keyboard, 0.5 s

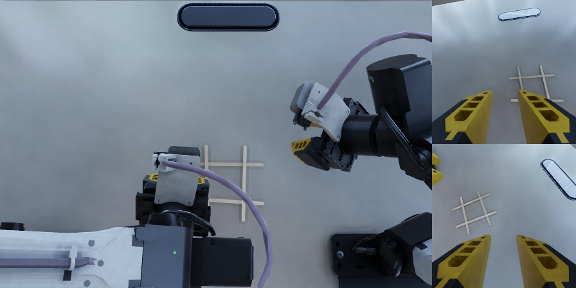R 148 592 192, -60 76 26, 41 0 91, 38. L -53 598 116, -1 70 72, 100 7 -5, 38. Camera 699, 1 96 28, 100 -1 0

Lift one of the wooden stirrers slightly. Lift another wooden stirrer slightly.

R> a32 f31 s12 q11 j2 x1 L> d50 f30 s24 i3 x1
